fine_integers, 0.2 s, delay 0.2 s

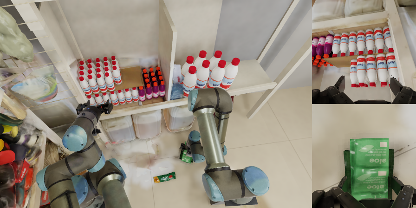R 331 -230 51, 0 0 -100, 33 95 0, 87. L 372 300 744, 85 -1 -52, 3 100 1, 87. Camera -131 47 1477, 54 -3 -84, -5 -100 0
33077,-22957,5073,-5200,-30936,-14,8688,37241,29952,74422,357,21196,-6,8735

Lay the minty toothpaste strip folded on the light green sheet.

30756,-20306,10268,-4160,-31078,-5,7908,37242,29953,74423,357,21196,-6,8738
